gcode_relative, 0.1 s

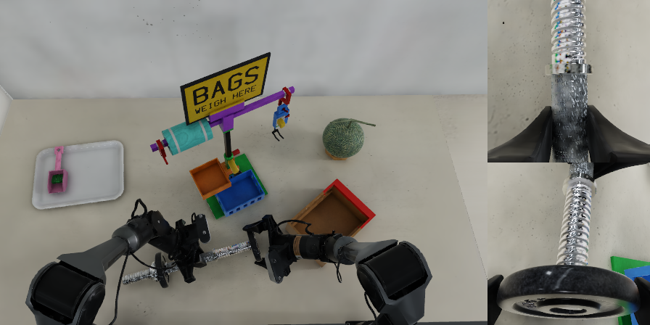R 227 -42 60, 19 77 -61, 74 29 60, 96. L 196 101 53, -15 -43 -89, -94 -23 26, 25. Camera -2 -7 1046, 43 -1 -90, -2 -100 0

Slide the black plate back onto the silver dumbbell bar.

T1 G91 G1 X-0.9 Y1.8 Z0.7 A0.9 B0.1 C-0.1 S55.0
T2 G91 G1 X0.0 Y0.0 Z0.0 A0.0 B0.0 C0.0 S0.0
